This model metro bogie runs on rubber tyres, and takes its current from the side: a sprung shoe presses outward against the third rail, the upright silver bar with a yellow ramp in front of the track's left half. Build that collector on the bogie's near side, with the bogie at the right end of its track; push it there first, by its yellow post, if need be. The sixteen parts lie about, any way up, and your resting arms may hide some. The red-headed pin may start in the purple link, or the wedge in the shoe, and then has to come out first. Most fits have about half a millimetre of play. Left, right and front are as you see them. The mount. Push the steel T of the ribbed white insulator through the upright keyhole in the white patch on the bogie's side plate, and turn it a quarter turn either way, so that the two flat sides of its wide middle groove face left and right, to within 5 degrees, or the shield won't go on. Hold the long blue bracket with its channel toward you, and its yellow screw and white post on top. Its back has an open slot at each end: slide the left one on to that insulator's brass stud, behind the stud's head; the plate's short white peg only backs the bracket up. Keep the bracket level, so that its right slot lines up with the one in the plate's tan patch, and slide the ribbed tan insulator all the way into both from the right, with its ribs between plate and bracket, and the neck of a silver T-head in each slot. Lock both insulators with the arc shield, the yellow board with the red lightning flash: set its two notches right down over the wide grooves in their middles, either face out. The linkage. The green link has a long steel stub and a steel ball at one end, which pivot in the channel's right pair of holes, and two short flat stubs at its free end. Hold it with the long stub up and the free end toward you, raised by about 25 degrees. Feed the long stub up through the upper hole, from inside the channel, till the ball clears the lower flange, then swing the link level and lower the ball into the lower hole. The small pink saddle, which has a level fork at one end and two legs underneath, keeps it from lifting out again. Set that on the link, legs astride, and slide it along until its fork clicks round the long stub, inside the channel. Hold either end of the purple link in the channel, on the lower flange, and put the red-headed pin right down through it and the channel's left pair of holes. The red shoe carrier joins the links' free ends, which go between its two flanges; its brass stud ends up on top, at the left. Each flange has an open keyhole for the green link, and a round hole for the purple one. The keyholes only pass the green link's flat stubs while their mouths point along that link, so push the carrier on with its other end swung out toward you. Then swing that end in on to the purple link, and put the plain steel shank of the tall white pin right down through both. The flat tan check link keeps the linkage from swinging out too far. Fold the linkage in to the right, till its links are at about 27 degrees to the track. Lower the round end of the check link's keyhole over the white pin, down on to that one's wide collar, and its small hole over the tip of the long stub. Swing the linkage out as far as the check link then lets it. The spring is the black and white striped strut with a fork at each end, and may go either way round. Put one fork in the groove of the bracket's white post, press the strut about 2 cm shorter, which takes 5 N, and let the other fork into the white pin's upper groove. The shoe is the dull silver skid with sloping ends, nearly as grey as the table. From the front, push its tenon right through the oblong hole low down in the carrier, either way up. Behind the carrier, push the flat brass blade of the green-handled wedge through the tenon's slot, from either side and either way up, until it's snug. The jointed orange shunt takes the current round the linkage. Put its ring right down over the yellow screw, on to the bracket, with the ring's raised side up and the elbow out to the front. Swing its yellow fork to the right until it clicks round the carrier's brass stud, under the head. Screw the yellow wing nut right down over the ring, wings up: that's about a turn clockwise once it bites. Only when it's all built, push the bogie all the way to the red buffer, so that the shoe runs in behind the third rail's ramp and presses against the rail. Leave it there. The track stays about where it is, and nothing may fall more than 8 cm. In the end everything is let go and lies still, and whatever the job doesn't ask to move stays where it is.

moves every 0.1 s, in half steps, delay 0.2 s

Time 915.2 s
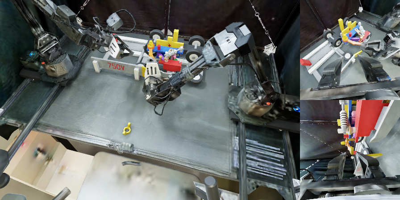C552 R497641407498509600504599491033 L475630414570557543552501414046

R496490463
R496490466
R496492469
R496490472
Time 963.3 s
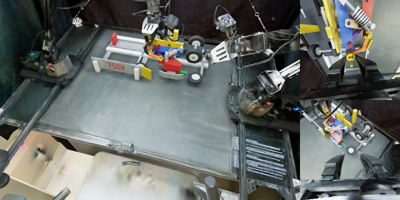C552 R555622396464571561586499552044 L497636432503600502458503409027

L500508506500594503490
L499510504500594503490
L499508504500596503490
L500510506499596504490
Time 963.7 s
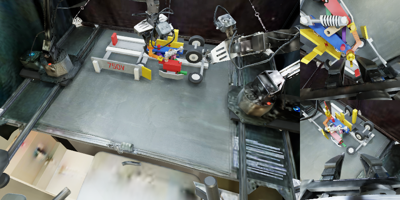C552 R555622396464571561586499552044 L497636432502600501412502453027

L499512504499596504490
L499510504499594504490
L502510504499594504490
L499512504499594504490
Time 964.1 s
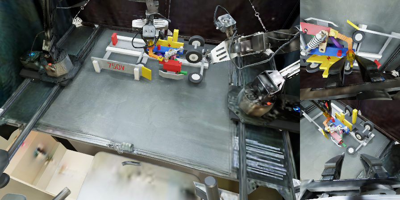C552 R555622396464571561586499552044 L497637432500600501401500516027

L499510504499596504490
L500510506499594504490
L500510503499594504490
L499510504499588504490
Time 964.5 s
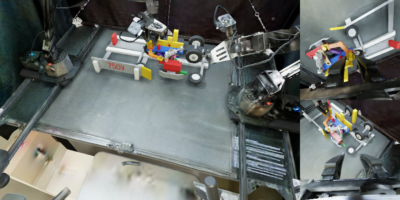C552 R555622396464571561586499552044 L497637432499600501431498572027

L499512504499582504490
L500506503499548501490
L500500500499516499490
hold
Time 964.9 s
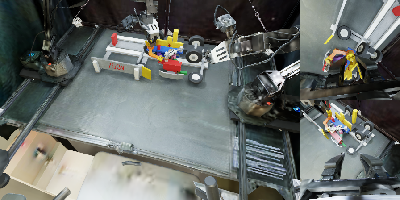C552 R555622396464571561586499552044 L497637432498600502475497597027

hold
hold
hold
L500500500500500500520
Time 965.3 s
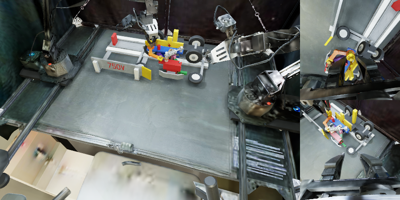C552 R555622396464571561586499552044 L497637432499600502475498597027

L500500500500500500520
L503476500500500497527
L507446501500500494515
L509428503501500493508
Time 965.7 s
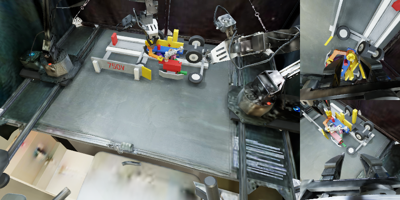C552 R555622396464571561586499552044 L496637432499600502475498597051

L507422501
L504446496501476496500
L505468491500454497500
L507492490501436499500
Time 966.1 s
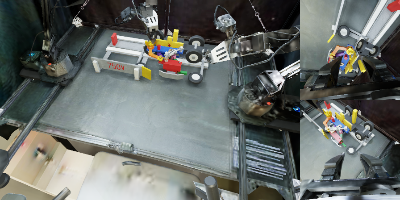C552 R555622396464571561586499552044 L497627432500600502471498596059

L506504494500428500500
L506508497500416500500
L506506500500404500500
L507504498500398500500
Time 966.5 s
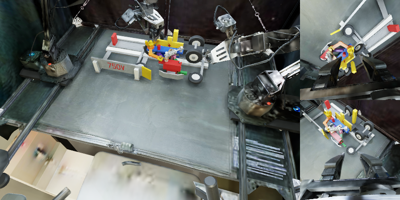C552 R555622396464571561586499552044 L497626431500600502431499572059

L508504497501398499500
L508502497500398497500
L508502497500396497500
L508502497500396497500
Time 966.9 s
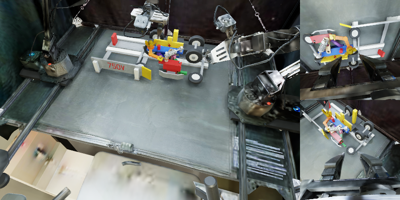C552 R555622396464571561586499552044 L497627431500600503401500514059

L508502497500396497500
L507502501500396497500
L507502507500394497500
L507502510500392497500
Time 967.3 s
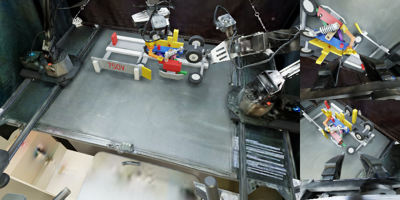C552 R555622396464571561586499552044 L496627431500600503415501448059

L510500507500394497500
L507502507500392497485
L509500508500392497485
L509502508500400497491
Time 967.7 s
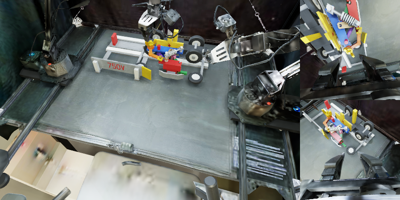C552 R555622396464571561586499552044 L496627431499600503468502405053

L509500511500408497500
L504504507500446500500
L500504506501478501500
L502504504501494501500
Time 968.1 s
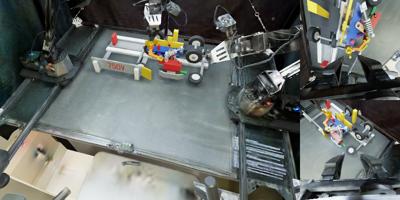C552 R555622396464571561586499552044 L496627431499600502521502402045

L503504503
L503504506
L504504504
L503504506
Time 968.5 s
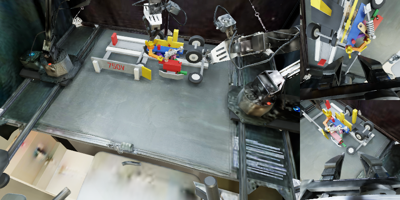C552 R555622396464571561586499552044 L496627431499600502523502403045

L504504504
L503504506
L503504506
L504504504
L504504504
L503506506
L503504506
L503504503
L503504506
L504516501503498497500
L507526498506498494500
L506536500507498496500
L503532500507500496500
L503520500504500496500
L503516500
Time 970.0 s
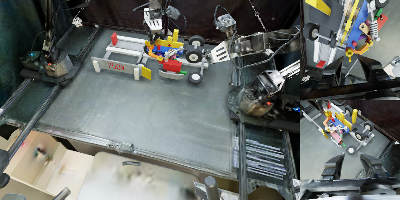C552 R555622396464571561586499552044 L496634431499600504523504403045

L501512501
L503512503503498500500
L503510503
L503510503
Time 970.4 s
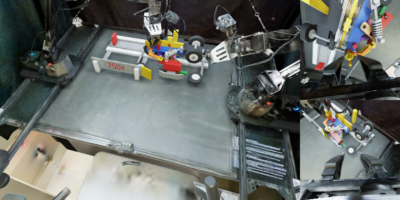C552 R555622396464571561586499552044 L496637431500600505523505403045

L502504504
L502498510501496499500
L502496507
L502496507
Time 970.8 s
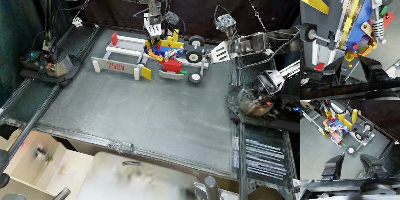C552 R555622396464571561586499552044 L496638431499600505523505403045

L500498506
L502496507
L500496506
L502498507
L503496506
L502498507
L503496506
L503498506
L503496506
L502496507
L502496507
L503496506
L503490511
L502484516501496496500
L502486516501496496500
L505486513501496496500
L504494507
L506500500501500499500
L503502497
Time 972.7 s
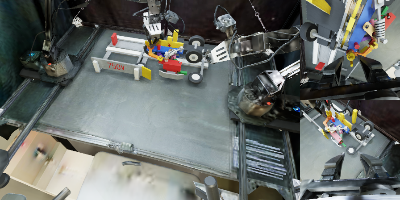C552 R555622396464571561586499552044 L496637432500600505524505403045

hold
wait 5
L501500499500500500471
L503500500500500500471
L501502501500500500483
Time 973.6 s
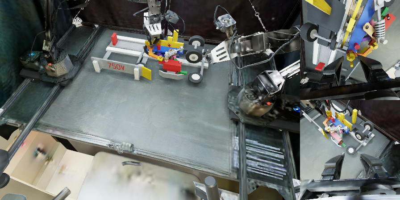C552 R555622396464571561586499552044 L496637432501600505524505403033

L501500501500500500489
L500500500500500500489
L501500501500500500489
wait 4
L500498503497516500490
L500494506496534499490
L500498506496546499490
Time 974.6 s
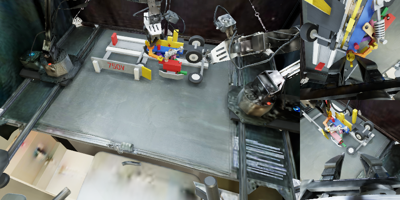C552 R555622396464571561586499552044 L496637432501600505518505402028

L499498504496550499490
L500500506499552499490
L499498504499554499490
L499498504500556500490
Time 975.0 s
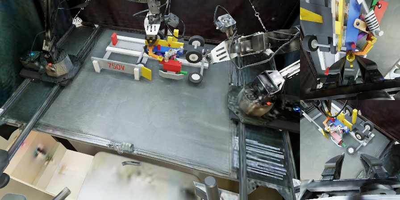C552 R555622396464571561586499552044 L496637432501600503489503401028

L499500504500556500490
L499500504500556500490
L499500507500558500490
L499500504500556500490
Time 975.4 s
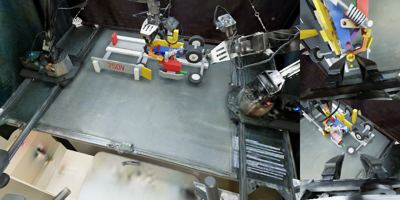C552 R555622396464571561586499552044 L496637432502600502455502411028

L499498504500554500490
L499500501500536500490
L499504499501520501490
L500502497500512500490
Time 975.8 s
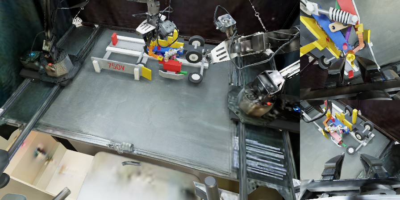C552 R555622396464571561586499552044 L497637433501600501432502427028

L499502499500510500490
L499502499500510500490
L500504497500510500490
L500504500500508500490
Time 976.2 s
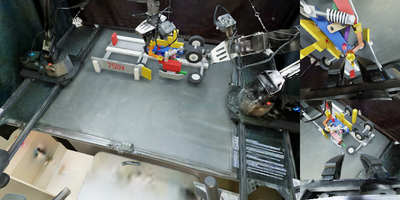C552 R555622396464571561586499552044 L497637433502600501431502428028

L499504499501508501490
L499504499500508500490
L499504499500508500490
L499500499500506500518
L499500499500506500518
L501482499501502499512
L507466501500502497500
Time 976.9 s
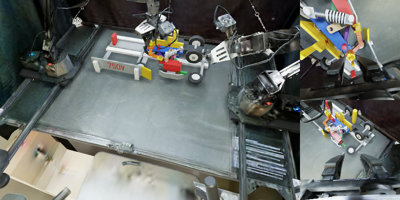C552 R555622396464571561586499552044 L497637433502600502429502429043

L507452498
L506446500
L503450497
L503450497
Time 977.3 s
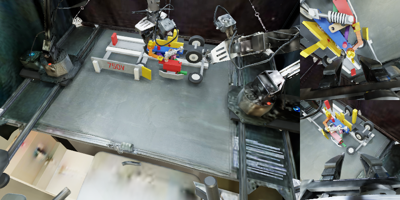C552 R555622396464571561586499552044 L497632433501600502429502430044

L500470497
L497486497499500499500
L498494496
L497494497
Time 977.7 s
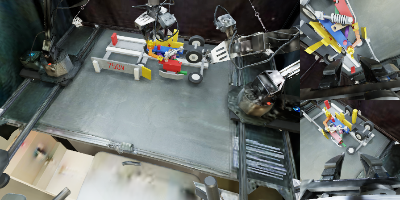C552 R555622396464571561586499552044 L497629433501600502429502429044

L498492496
L497494497
L497492497
L497492497
L497492497
L497492497
L497492497
L497496497
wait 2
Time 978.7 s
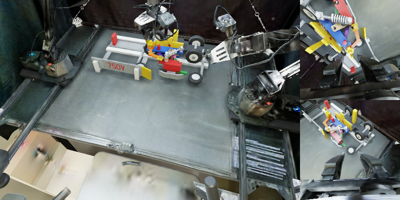C552 R555622396464571561586499552044 L496628433502600502429502429044

hold
L523482508493490487500
L546466516487478473500
L567446531481464459500
L577434543476456452500
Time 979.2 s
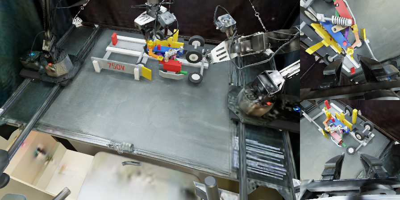C552 R555622396464571561586499552044 L499627432507600498432503427044

L578424552473454450500
L575416555472454448500
L568448559474458458500
L560480562477464467500
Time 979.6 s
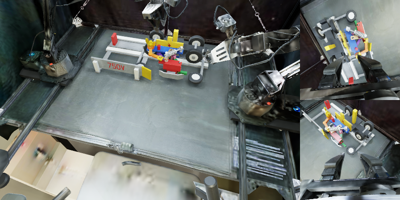C552 R555622396464571561586499552044 L511617439535593489456506410044

L548516565481474476500
L541546570485480483500
L530586573491488492500
L522610570494494497500
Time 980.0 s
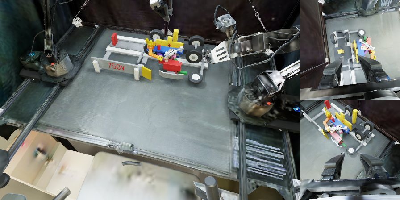C552 R555622396464571561586499552044 L520615449554583486473501404044

L511602561
L505584547
L503544525500498500500
L502516510
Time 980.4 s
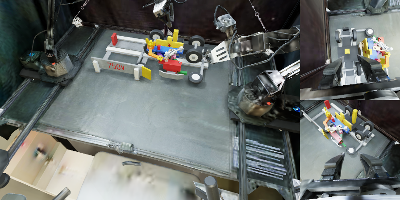C552 R555622396464571561586499552044 L523629459555582486475500403044

L502508504
L502506504
L500508506
L500504506
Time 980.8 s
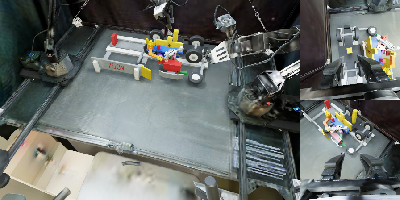C552 R555622396464571561586499552044 L523631460556582486475500403044

L502506504
L500506503
L500506503
L500506506
L502506504
L499508504
L500508506
L502506504
L502506504
L513520498
L525534494
L524534492
L527532492
L527530495
L525530497
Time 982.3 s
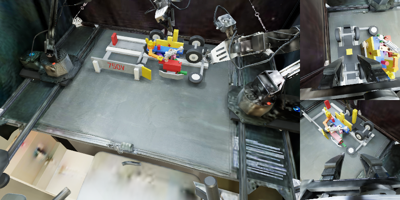C552 R555622396464571561586499552044 L525635459555582486475500403044

L524524495
L521520498
L518520498
L518518498
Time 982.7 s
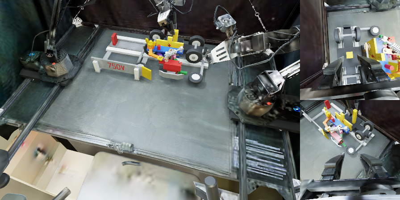C552 R555622396464571561586499552044 L528639458555582486475500403044

L516512498
L509508503
L502502507
L502498510
